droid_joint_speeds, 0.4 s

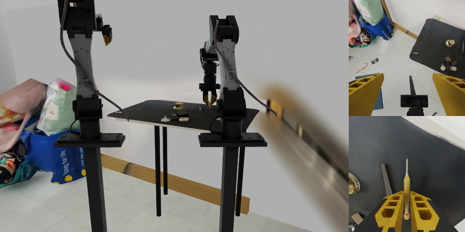R joints 2 124 96 -56 1 7, 433 -214 38, 9 -1 -100, -8 -100 1, 9. L joints 14 76 98 -83 7 12, 273 277 319, 50 0 -87, 1 -100 0, 94. Camera -806 -43 312, 96 0 -27, 0 -100 0

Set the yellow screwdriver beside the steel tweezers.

[-0.02, 0.04, -0.05, 0.05, 0.00, -0.02, 0.96, 0.00, 0.00, 0.00, 0.00, 0.00, 0.00, 0.00]
